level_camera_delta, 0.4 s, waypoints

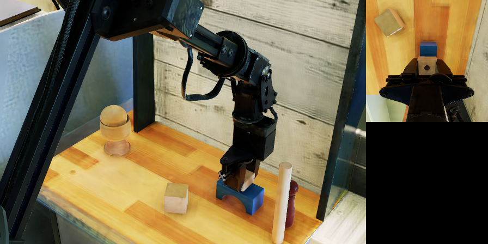R 79 460 568, -1 100 -1, 60 1 80, 30. Camera 508, 0 55 84, 100 0 0

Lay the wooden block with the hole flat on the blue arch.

R500505500500500500470
